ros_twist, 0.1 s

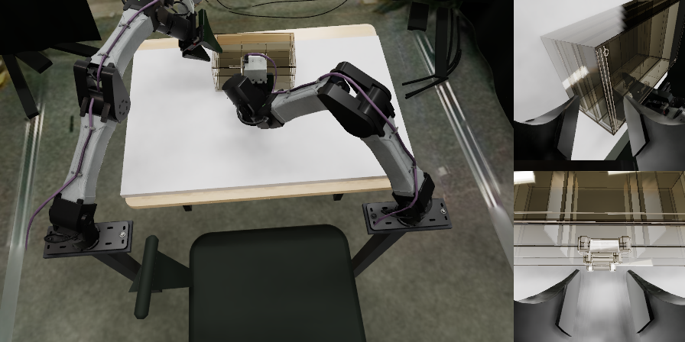R 409 -43 25, 92 -7 -38, -7 -100 2, 56. L 503 73 97, 16 -75 -65, -22 -67 71, 55. Camera -303 -6 921, 45 -2 -89, -7 -100 -1

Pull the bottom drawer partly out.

right_twist: {linear: {x: 0.027, y: -0.004, z: -0.003}, angular: {x: 0.00, y: 0.00, z: 0.00}}
right_gripper: {position: 0.055}
left_twist: {linear: {x: 0.000, y: 0.000, z: 0.000}, angular: {x: 0.00, y: 0.00, z: 0.00}}
left_gripper: {position: 0.054}
